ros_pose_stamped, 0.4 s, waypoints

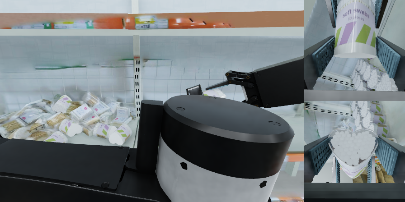R 507 -187 196, 57 72 -39, -18 -36 -92, 58. L 488 -146 183, 94 -34 -4, -17 -36 -92, 58. Base. Camera 93 0 318, 95 -1 -30, -1 -100 0
right_pose: {position: {x: 0.5073, y: -0.1869, z: 0.1956}, orientation: {x: -0.799, y: 0.240, z: -0.203, w: 0.512}}
right_gripper: {position: 0.0582}
left_pose: {position: {x: 0.4880, y: -0.1462, z: 0.1834}, orientation: {x: -0.526, y: 0.496, z: -0.635, w: 0.273}}
left_gripper: {position: 0.0579}
base: {forward: 0.0000, left: 0.0000, turn_left: 0.000}

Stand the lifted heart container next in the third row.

right_pose: {position: {x: 0.5073, y: -0.1869, z: 0.1956}, orientation: {x: -0.799, y: 0.240, z: -0.204, w: 0.513}}
right_gripper: {position: 0.0525}
left_pose: {position: {x: 0.4882, y: -0.1459, z: 0.1837}, orientation: {x: -0.526, y: 0.495, z: -0.635, w: 0.273}}
left_gripper: {position: 0.0723}
